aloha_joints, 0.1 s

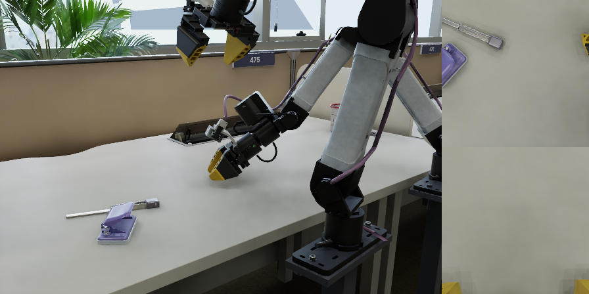R joints 37 128 72 19 -13 -6, 422 136 27, 48 65 -59, 78 -62 -5, 54. L joints 13 77 98 -82 5 12, 277 278 322, 49 2 -87, 0 -100 -2, 94. Camera -340 845 380, 69 -67 -27, -69 -72 0
[0.226, 1.340, 1.708, -1.437, 0.092, 0.210, 1.00, 0.644, 2.236, 1.263, 0.324, -0.231, -0.112, 0.58]

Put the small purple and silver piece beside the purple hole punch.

[0.226, 1.340, 1.708, -1.437, 0.092, 0.210, 1.00, 0.496, 2.106, 1.148, 0.400, -0.219, -0.097, 0.64]
